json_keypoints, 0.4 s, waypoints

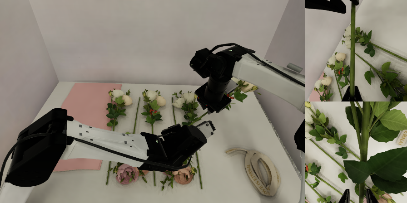R 364 -183 196, 27 -5 -96, -75 -63 -18, 24. L 293 -84 160, 88 -25 -40, -47 -50 -73, 5. Camera -156 16 691, 75 0 -66, 1 -100 1
{"right": {"points": [331.8, -176.7, 311.6, 380.8, -169.4, 200.1, 348.0, -197.0, 192.4]}, "left": {"points": [187.2, -53.4, 208.0, 286.8, -90.0, 150.7, 298.7, -77.6, 168.9]}}

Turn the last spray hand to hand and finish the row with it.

{"right": {"points": [322.7, -181.2, 325.2, 375.2, -171.5, 215.5, 341.8, -199.5, 206.1]}, "left": {"points": [187.5, -51.9, 209.8, 289.6, -86.7, 156.3, 298.7, -76.7, 170.9]}}
